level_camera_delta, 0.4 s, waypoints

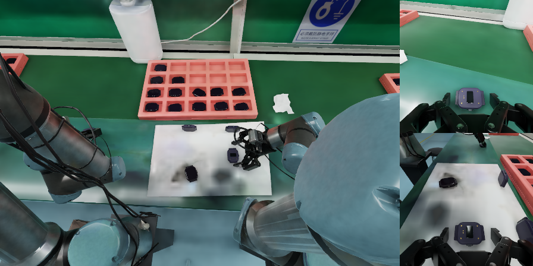R 120 725 271, -64 77 0, -1 -1 100, 85. L -486 728 375, -15 77 62, 97 0 23, 83. Camera 745, -2 89 45, 100 2 0

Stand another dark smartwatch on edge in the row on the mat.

R498502500500500500465 L500502501500500500467
